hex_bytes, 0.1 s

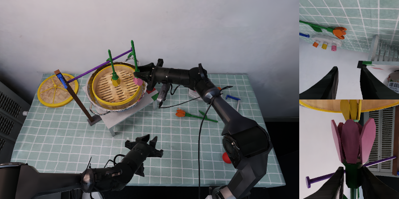R -46 543 433, -93 19 31, -32 -1 -95, 18. L 3 677 210, 41 59 69, -91 25 32, 26. Camera 849, 0 87 50, 100 0 0

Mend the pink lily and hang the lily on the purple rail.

7EC7B685F8147F3806FFF800800800800800800BAB
